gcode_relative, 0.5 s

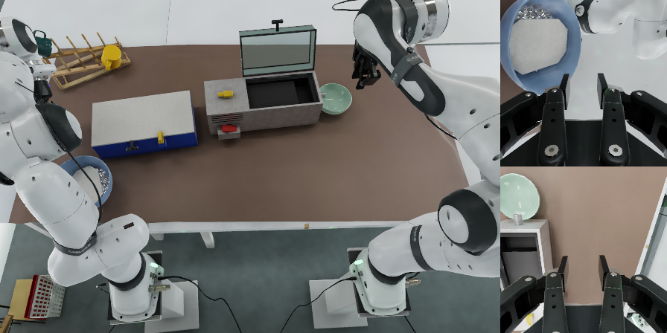R 414 -285 386, -5 2 -100, -99 -11 4, 37. L 347 606 232, -80 -29 -53, -49 -20 85, 32. Camera -230 27 1163, 44 -1 -90, -2 -100 0

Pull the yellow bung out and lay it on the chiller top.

T1 G91 G1 X-0.2 Y0.1 Z-0.2 A-0.3 B-0.1 C-0.2 S37.8
